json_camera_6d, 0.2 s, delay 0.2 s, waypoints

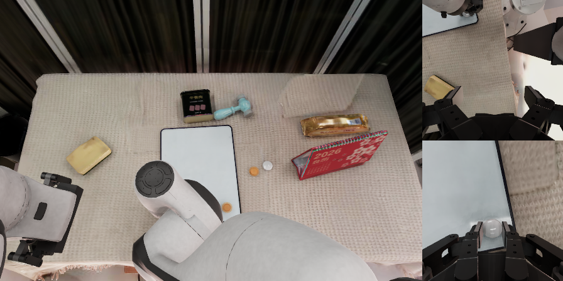R -102 197 807, -1 40 92, -16 90 -40, 27. L -277 152 543, -3 39 92, -16 91 -39, 85. Camera 847, 3 -39 -92
{"right": {"position": [-0.102, 0.197, 0.807], "rotation": [0.987, 0.153, -0.051, -0.161, 0.903, -0.398], "gripper": 0.027}, "left": {"position": [-0.277, 0.152, 0.543], "rotation": [0.986, 0.162, -0.035, -0.162, 0.907, -0.389], "gripper": 0.085}}

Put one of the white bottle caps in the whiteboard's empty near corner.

{"right": {"position": [-0.105, 0.194, 0.810], "rotation": [0.985, 0.168, -0.044, -0.171, 0.906, -0.388], "gripper": 0.001}, "left": {"position": [-0.277, 0.152, 0.544], "rotation": [0.986, 0.160, -0.040, -0.162, 0.907, -0.388], "gripper": 0.085}}
